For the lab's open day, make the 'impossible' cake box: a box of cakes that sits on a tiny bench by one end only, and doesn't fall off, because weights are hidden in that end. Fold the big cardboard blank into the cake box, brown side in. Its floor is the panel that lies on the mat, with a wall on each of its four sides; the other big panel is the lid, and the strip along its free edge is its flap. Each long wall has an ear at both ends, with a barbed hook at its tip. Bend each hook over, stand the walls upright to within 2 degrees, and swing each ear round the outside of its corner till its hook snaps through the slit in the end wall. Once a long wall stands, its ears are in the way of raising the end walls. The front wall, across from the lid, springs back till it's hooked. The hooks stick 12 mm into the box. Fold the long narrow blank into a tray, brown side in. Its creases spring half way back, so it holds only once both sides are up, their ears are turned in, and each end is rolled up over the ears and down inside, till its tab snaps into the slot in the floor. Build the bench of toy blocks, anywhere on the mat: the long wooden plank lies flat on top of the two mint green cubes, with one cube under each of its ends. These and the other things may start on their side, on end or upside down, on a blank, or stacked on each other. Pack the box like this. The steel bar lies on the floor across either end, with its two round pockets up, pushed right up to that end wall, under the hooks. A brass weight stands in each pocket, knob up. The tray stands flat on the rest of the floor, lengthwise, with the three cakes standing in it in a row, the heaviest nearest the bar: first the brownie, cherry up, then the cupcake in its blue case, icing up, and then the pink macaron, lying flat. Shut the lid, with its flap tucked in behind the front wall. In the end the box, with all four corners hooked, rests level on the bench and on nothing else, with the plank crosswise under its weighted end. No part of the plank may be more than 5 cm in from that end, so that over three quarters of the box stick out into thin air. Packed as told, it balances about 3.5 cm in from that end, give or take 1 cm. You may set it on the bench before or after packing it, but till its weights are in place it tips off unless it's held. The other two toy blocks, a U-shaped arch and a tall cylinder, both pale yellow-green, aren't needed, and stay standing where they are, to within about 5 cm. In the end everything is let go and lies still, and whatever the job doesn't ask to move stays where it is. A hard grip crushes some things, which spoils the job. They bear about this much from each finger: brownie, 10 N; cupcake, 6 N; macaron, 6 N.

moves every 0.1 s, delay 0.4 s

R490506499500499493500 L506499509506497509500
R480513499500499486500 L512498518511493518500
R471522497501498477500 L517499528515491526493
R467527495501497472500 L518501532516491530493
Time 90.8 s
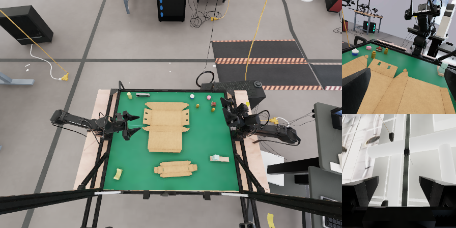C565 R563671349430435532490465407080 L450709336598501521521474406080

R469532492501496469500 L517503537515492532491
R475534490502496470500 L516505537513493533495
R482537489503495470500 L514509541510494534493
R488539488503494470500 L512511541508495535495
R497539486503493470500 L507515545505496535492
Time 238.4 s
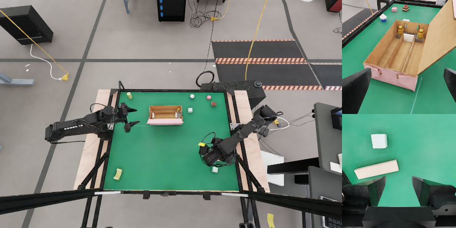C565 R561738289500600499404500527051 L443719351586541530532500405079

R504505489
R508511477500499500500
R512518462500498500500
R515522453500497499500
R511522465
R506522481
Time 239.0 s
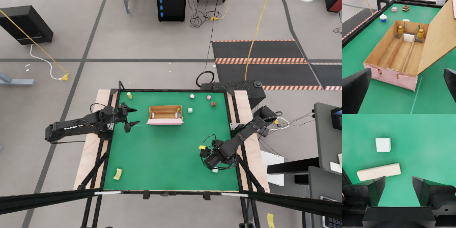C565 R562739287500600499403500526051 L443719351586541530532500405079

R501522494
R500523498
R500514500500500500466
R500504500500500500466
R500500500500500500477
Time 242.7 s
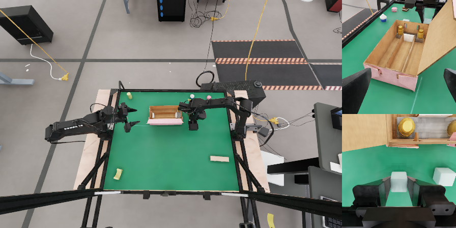C565 R532752354499600499499501600029 L443719351586541530532500405079

R500501500500500500512
R501501500500500500508
hold
hold
hold
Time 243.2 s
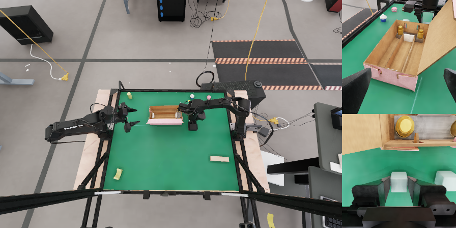C565 R532755354499600499499501600035 L443719351586541530532500405079

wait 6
R500488500
R500476499
R503469496500493500500
R506468492500486499500
R511480485500470500500
R515492479500458500500
R517499475501452500500
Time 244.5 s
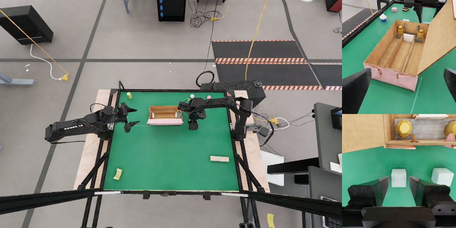C565 R532749354499600500498500600039 L443719351586541530532500405079

R517498475501452500500
R517498475501452500506
R517498476501452500506
R517498476500453500505
R517497476500453499500
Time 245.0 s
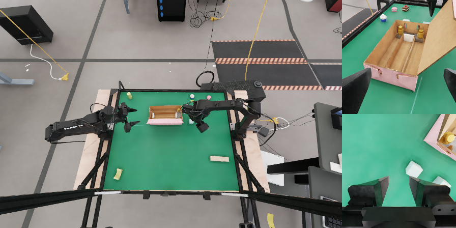C565 R539742345499600499440500580039 L443719351586541530532500405079

R518498475501452499500
R518498475501452500500
R518498476500452500500
R517497476500453500500
R517497475500453500506
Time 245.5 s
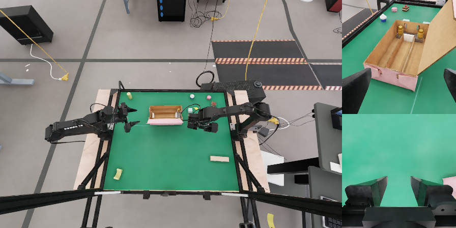C565 R548740332500600499400500501045 L443719351586541530532500405079

R518498476501452500506
R518498476500452500505
R518498476500452500500
R515498478500457500500
R514498480501462500500
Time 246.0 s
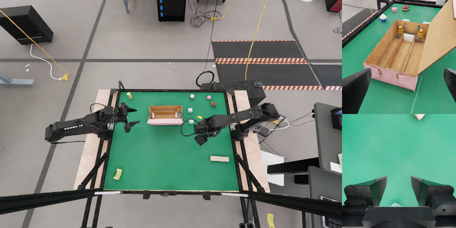C565 R555739321500600499426500432048 L443719351586541530532500405079

R508499489500479500500
R503499497500493500500
hold
hold
hold
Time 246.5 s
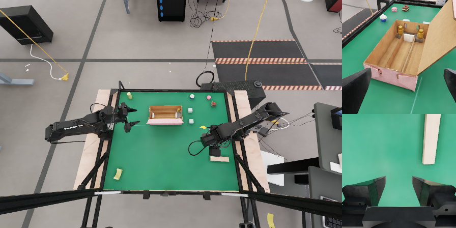C565 R562738310500600500491500400051 L443719351586541530532500405079

hold
R505504492
R510509485
R518516474
R524522466
R527523463
R526522464500502500500
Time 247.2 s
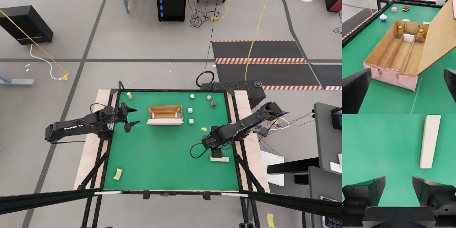C565 R564739308501600500494500400051 L443719351586541530532500405079

R517520475
R510519486
R503519495
R502519498
R500512501500500500466
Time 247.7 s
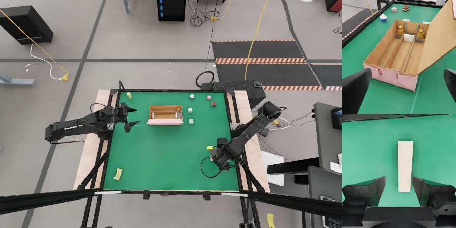C565 R575749291500600500492500400051 L443719351586541530532500405079

R500504500500500500466
R500500499500500500477
R500500500500500500490
R500500500500499500490
R500500500500500500490
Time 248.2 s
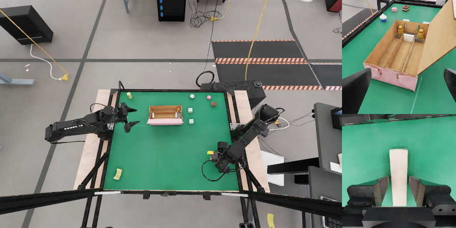C565 R577756289500600500492500400035 L443719351586541530532500405079

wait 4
R500489501
R500477501
R496475519500508500490
R492480537500517500490
R489488554500525500490
R488494562500528500490
R485496565500530500490
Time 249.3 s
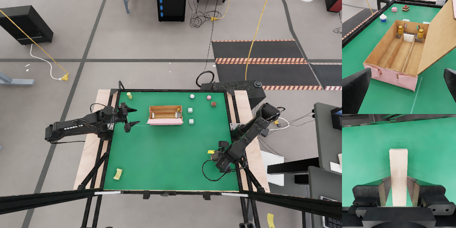C565 R576750291500600500488500401029 L443719351586541530532500405079

R482495563500529500490
R477495560500529500490
R473495557500529500490
R466495553500530501490
R462494551500530501490
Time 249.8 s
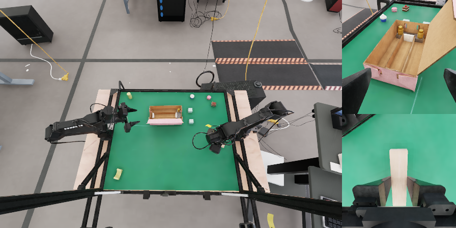C565 R570746318500600499447500415029 L443719351586541530532500405079

R457494548500530500490
R453494546500530500490
R452494542500529500490
R454494540500527501490
R466498529500520501490
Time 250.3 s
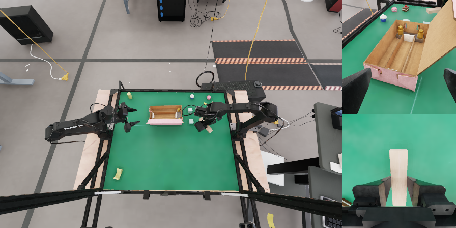C565 R552743348500600499410499457029 L443719351586541530532500405079

R478503519500513500490
R490510508500506500490
R497515503
R500511500
R500503500
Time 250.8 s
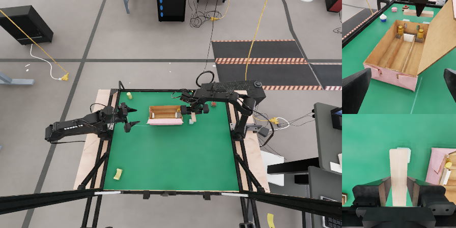C565 R533742365499600499400499496029 L443719351586541530532500405079

hold
hold
hold
R500504499
R500509497
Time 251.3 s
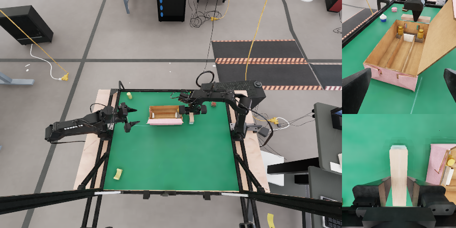C565 R533746366499600499400499498029 L443719351586541530532500405079

R500507497
R500503499
R500500500500500500514
R500500500500500500512
R500500500500500500508
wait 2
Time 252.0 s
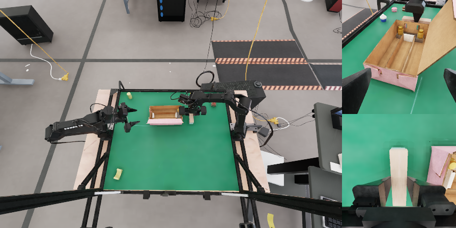C565 R533748365499600499400499498031 L443719351586541530532500405079

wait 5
R501490500 L500489500
R501480500 L500477500
R492468501 L502472502497497502500
R483461501 L504473504494493505500
R467472502500500500488 L507487507486485510490
R456487503500500500488 L509499510481479513490
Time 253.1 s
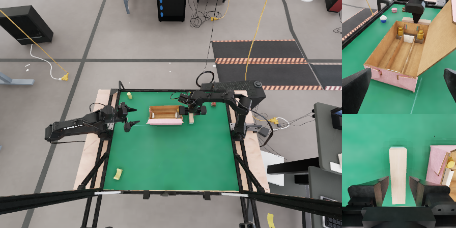C565 R533745365499600500400499498039 L443715351586541530532500405079

R463502502500500500489 L510508511479476514485
R477508501500501500495 L510510511479476515490
R491507501 L510512510479476515486
R497502500 L510515510479476515491
L511519510479476515486
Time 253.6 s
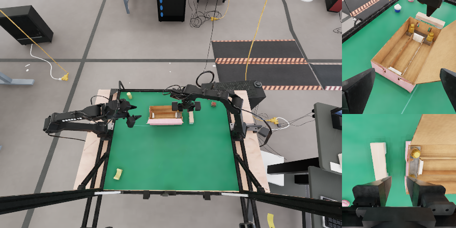C565 R519734366499600499400499498028 L447710354571560537554488417068

L511522510478476515490
L511525509478476515486
L511527508479476514491
L511529508479476515486
L511529508478476515490
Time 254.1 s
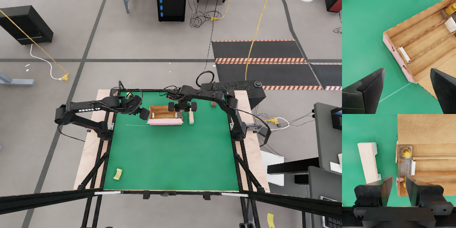C565 R515737366499600499400499499025 L452717360535588533586483453047

L507528506484483510492
L505526503491490506500
L503514501497497502500
L501504500
hold
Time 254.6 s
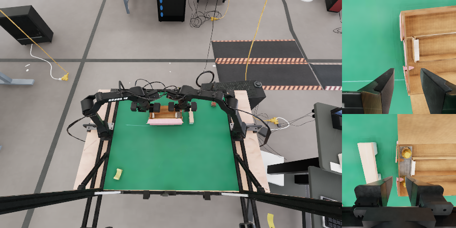C565 R515737366499600499400499499025 L457732364503600506600497496027

hold
hold
R500510500500500500495 L500510500500500500495
R499520499500500500495 L501520501500500500495
R500525500500500500495 L500526500500500500495
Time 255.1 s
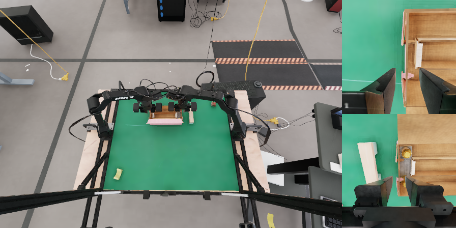C565 R515737366499600499400499499025 L458737365499600501600501502025

R499525500 L500525500
R500515500500499500481 L500515500500500500481
R500505500500500500481 L500505500499500500482
R500499500500500500492 L501500500500500500493
hold
hold
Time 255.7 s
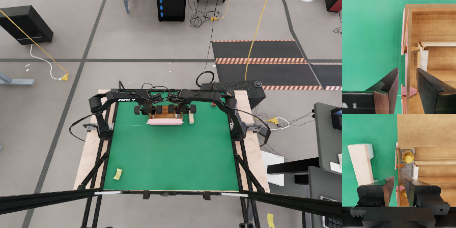C565 R515747366499600500400499499008 L458747365500600501600500502008

hold
hold
hold
hold
hold
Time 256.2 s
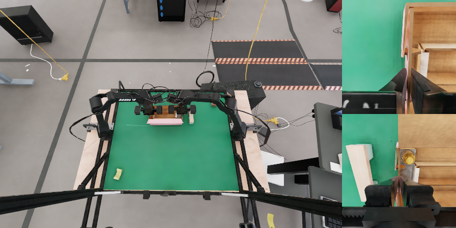C565 R515747366500600499400499498002 L458747365500600501600500502003

R500489500 L500489500
R501479500 L500478500
R500470500 L500470500
R500468500 L499469500
R504471500 L505472500
R510476500 L509475500
R523487499 L522485499
R533496499 L533494498
R539502499 L538499498
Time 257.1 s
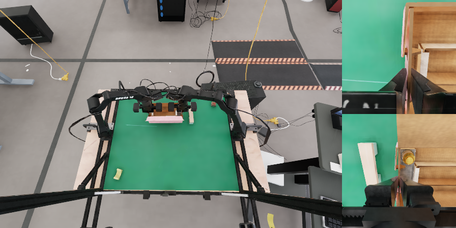C565 R515735366500600499400500498002 L458736365499600501600501502003

R539501499 L538498498
R536501499 L536499499
R532502498 L533500499
R520505500 L520503500
R509506500 L510505499
